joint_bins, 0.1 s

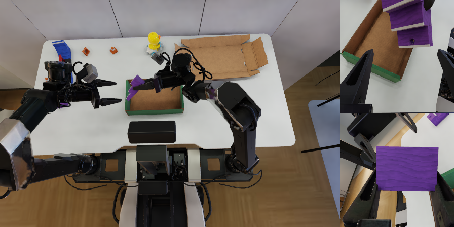R joints 40 118 -62 -48 58 42, 267 79 192, -15 98 -10, 65 1 -76, 54. L joints -8 83 -55 25 -53 31, 241 161 197, 25 -84 -49, -90 -39 21, 79. Camera -48 -36 820, 31 0 -95, -1 -100 0

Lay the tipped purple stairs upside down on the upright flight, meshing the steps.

128 128 124 138 126 135 33 120 122 132 121 145 126 213
